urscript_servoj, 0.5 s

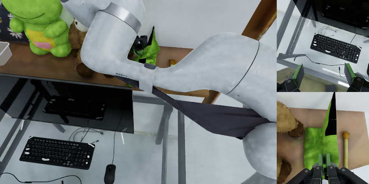R joints -1 19 53 -72 -49 74 63, 557 -128 111, 29 -48 -83, -40 -85 35, 9. L joints 5 -62 6 -159 1 125 10, 353 442 -5, 47 -1 -88, 0 -100 1, 88. Camera 69 -15 557, 56 -13 -82, -22 -97 0
servoj([-0.0210, 0.3376, 0.9287, -1.2486, -0.8468, 1.2977, 1.1044]) # right
rq_move(230) # right
servoj([0.0830, -1.0741, 0.1085, -2.7798, 0.0159, 2.1881, 0.1664]) # left
rq_move(0) # left

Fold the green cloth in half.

servoj([-0.0210, 0.3376, 0.9302, -1.2486, -0.8471, 1.2961, 1.1044]) # right
rq_move(180) # right
